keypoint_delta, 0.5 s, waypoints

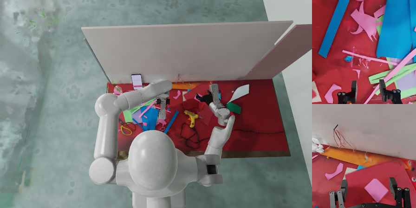R 296 1139 432, -25 58 77, 95 2 30, 71. L 33 1218 388, 0 100 -3, -100 0 4, 39. Camera 1337, -1 95 30, 100 1 0

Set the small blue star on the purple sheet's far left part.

L539539479520499552500499508
